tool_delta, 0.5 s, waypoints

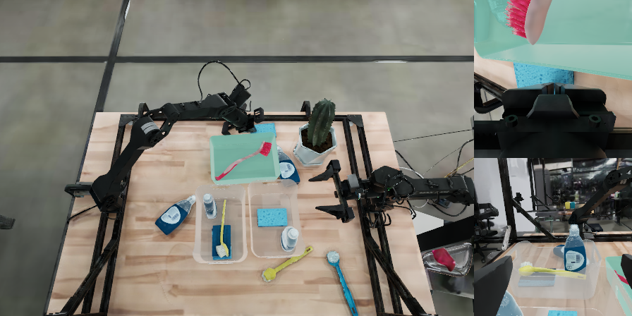R 229 832 273, -99 -3 -11, -11 4 99, 80. L 67 1023 602, 62 78 0, -78 62 0, 0. Camera 1043, 0 91 42, 100 0 0

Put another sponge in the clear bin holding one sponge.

R500500500 L498646388499500500500
